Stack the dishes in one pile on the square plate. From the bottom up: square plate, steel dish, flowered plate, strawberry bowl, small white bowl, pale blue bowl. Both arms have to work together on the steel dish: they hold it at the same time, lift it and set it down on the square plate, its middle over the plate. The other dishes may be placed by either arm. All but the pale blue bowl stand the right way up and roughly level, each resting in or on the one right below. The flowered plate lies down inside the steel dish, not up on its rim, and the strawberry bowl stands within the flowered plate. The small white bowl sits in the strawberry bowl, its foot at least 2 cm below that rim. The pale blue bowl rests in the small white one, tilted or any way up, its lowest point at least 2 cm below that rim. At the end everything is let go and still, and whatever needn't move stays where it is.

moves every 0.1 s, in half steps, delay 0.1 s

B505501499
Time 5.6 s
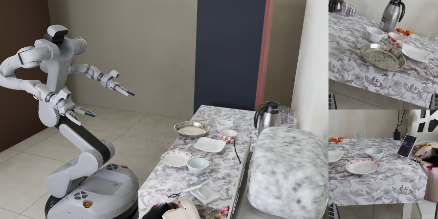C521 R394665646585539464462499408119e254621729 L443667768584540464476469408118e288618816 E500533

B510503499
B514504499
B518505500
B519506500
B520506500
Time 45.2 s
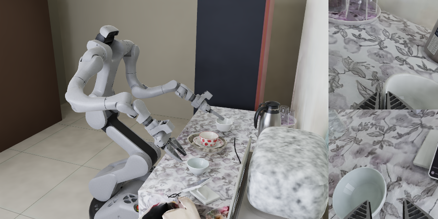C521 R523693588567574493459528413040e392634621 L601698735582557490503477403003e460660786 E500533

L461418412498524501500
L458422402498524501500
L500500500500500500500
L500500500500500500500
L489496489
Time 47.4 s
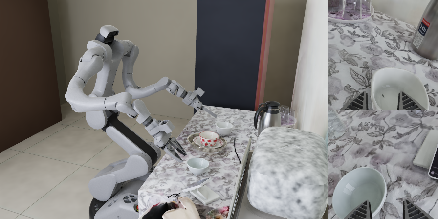C521 R523693588567574493459528413040e392634621 L586693731582557491506477403039e450662784 E500533

L494506511
L501500506
L501502506
L501502506
L501502506
L502500506
hold
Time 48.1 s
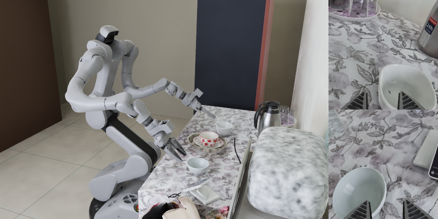C521 R523693588567574493459528413040e392634621 L585694733582557493508477403039e447663784 E500533

hold
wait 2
L517512499
L532522499
L551530498
L564536497
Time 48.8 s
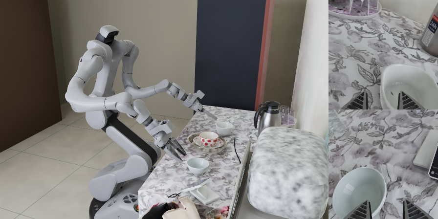C521 R523693588567574493459528413040e392634621 L589698733582557493508477403039e450662784 E500533

L559532496
L549522497
L538516497
L533514497
L521506498
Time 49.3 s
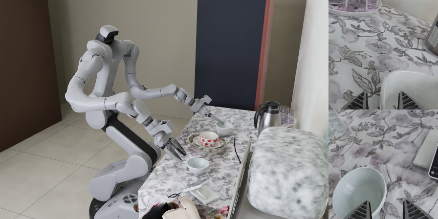C521 R523693588567574493459528413040e392634621 L601706733582557493508477403039e459661784 E500533

L508498499
L502496499
L502496499
L502496499
L502496499
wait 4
L500498500500500500462
L500500500500500500462
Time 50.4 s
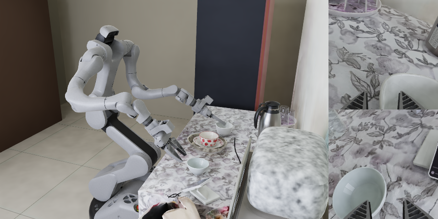C521 R523693588567574493459528413040e392634621 L603707732582557493508477403029e461660783 E500533

L500500500500500500481
L500502500500500500493
L500502500500500500493
L500500500500500500493
L498482496
L496462491500502500493
L485440465498510501493
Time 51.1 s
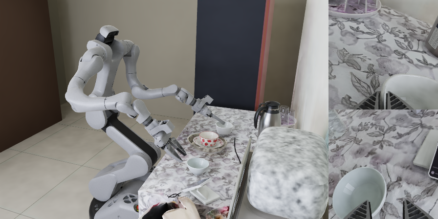C521 R523693588567574493459528413040e392634621 L602705732582557493508477403007e461660783 E500533

L475430441498518501493
L469420426499522498493
L466416421499524498493
L461422414500524500493
L458430407500524500493
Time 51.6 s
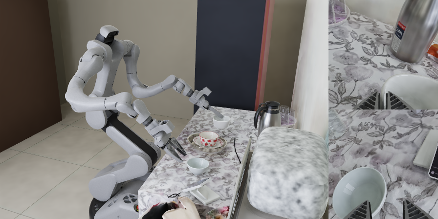C521 R523693588567574493459528413040e392634621 L595687717579557479491477403007e463660781 E500533

L454448398497526499493
L453464394497524499493
L449482389498524501493
L448490387498524501493e520492491
L450500397498522501493e520492496
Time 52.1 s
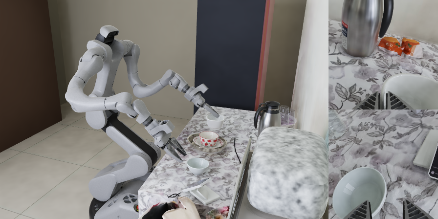C521 R523693588567574493459528413040e392634621 L583678690573557462470477407007e466658775 E500533

L460502417500516500493
L469506437500508500493
L477508451
L491504478
L495502493e502500506
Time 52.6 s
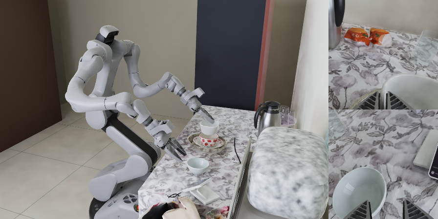C521 R523693588567574493459528413040e392634621 L574679672569557455461477411007e469657772 E500533

Le503500507
hold
hold
hold
L502514499
L500534500
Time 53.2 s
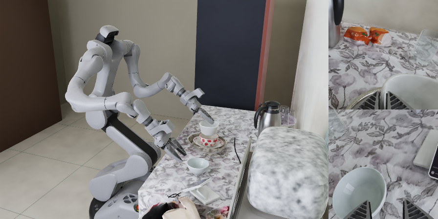C521 R523693588567574493459528413040e392634621 L574680672569557455461477411007e469657773 E500533

L498548501
L497554503
L497542503
L496532502
L497518499500502500515
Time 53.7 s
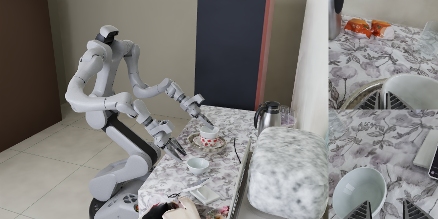C521 R523693588567574493459528413040e392634621 L574689672569557455462477411007e468657776 E500533

L497510499500502500515
L496504500500502500513
L496504500
L496504500
L496504500
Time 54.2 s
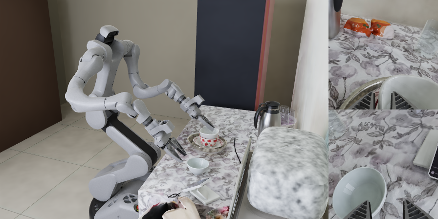C521 R523693588567574493459528413040e392634621 L574691672569557455461477411020e468658777 E500533

L496504500
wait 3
R516514497 L498482505
R531528496 L496464510
R553534492498500496500 L498448531
R566538491 L498442546
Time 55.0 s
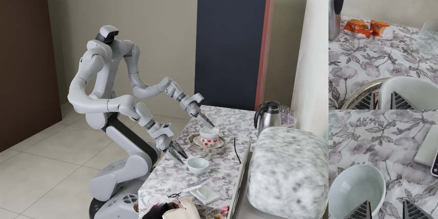C521 R525697588566575493459528413040e394635622 L573688673568557454460477411020e468658777 E500533

R560532494 L499460579
R551520491 L500480602
R538518492 L499492616
R533516495 L497494614
R520506496 L497496601
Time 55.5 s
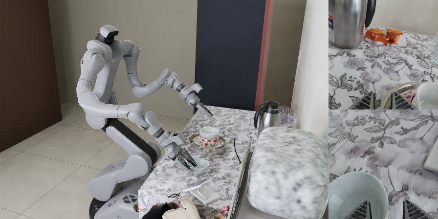C521 R537708587567574493459528413040e406639625 L574678697569556454461476411020e463659789 E500533

R510496498 L496496588e492488577
R506496498 L497496564e500484572
R504498498 L506498556
L505498528
L501500508
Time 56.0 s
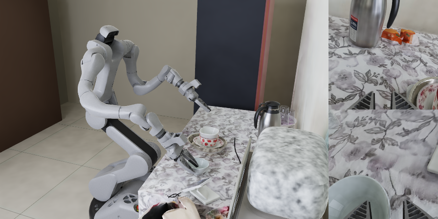C521 R539709587567574493459528413040e408639626 L573677714568557454460477411020e461657803 E500533

hold
hold
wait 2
R500498500500498500461
R500500500500498500461
R498500496500500500482
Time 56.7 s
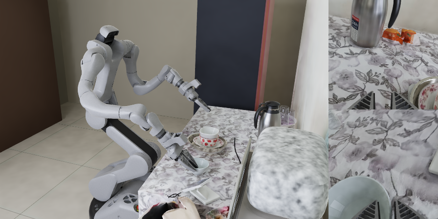C521 R539708587568573493460528413012e408639626 L573677715568557454460477411020e461657804 E500533

R499500498500500500495
R499500498500500500495
R499500498500500500495
R502478504
R504458509500498500495
R519430533500488500495
R531416552500482500495
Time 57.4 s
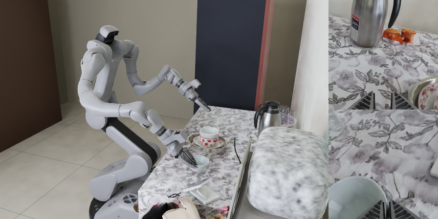C521 R540704589567574494462528412006e409637624 L573677715568557454460477411020e461657804 E500533

R540400563500478500495
R541398572498476501495
R546396578500476500495
R550402587500476500495
R556422600499474498495
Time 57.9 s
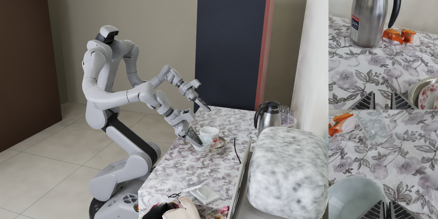C521 R549681606565575507479528406006e420630621 L574677715568557454460477411020e461657804 E500533

R560442611501474497495e562466502
R562466619502474499495e560470507
R566470613501476497495
R562478610501480497495
R553488610501482497495
